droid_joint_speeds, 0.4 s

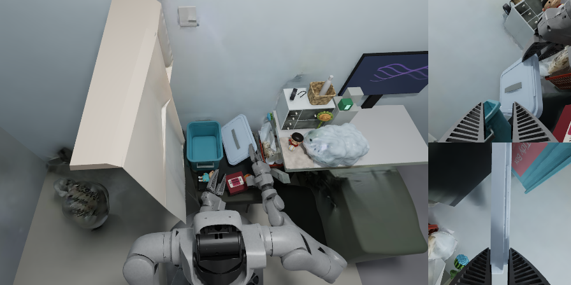R joints -78 -48 -20 -117 -103 -30 8, 546 -231 167, 99 14 -6, -5 70 71, 26. L joints 95 -3 20 -109 62 -21 17, 400 -43 157, 94 -34 6, -22 -72 -65, 41. Camera -128 21 1352, 52 -3 -86, -5 -100 1

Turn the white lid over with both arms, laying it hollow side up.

[-0.05, 0.01, -0.02, -0.47, -0.48, -0.03, 0.74, 1.00, -0.15, -0.07, 0.05, 0.13, 0.04, -0.01, 0.11, 0.53]
